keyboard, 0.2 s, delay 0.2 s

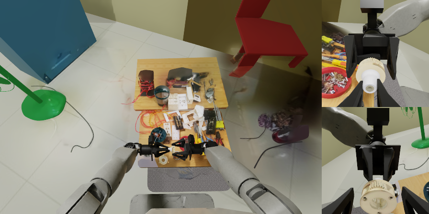R 68 891 242, -100 -1 -2, -2 34 94, 61. L 32 894 242, 100 0 1, 1 -34 -94, 17. Base. Camera 1059, -1 86 50, 100 1 0

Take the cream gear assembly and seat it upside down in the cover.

R> d51 r16 w20 i2 e5 l5 L> a3 s3 i1 e2 j8 x6
